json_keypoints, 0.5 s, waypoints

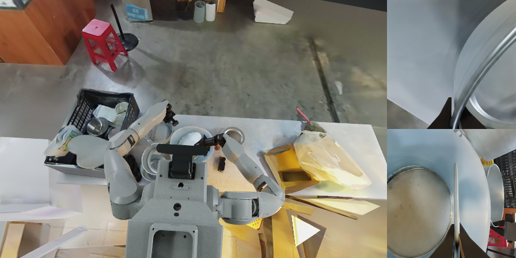R 459 -43 147, 0 84 -54, 34 51 79, 3. L 680 176 69, -1 0 -100, -71 70 1, 4. Camera -128 -48 1467, 47 2 -88, 5 -100 1
{"right": {"points": [459.5, -144.1, 211.7, 455.1, -49.2, 137.4, 463.0, -37.4, 155.7]}, "left": {"points": [681.8, 175.8, 189.0, 671.8, 184.1, 69.1, 688.8, 167.3, 68.9]}}

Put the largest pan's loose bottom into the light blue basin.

{"right": {"points": [467.0, -133.2, 201.6, 442.4, -68.0, 98.1, 471.8, -24.1, 141.2]}, "left": {"points": [682.2, 177.3, 170.8, 663.2, 194.2, 51.3, 696.1, 162.0, 50.4]}}
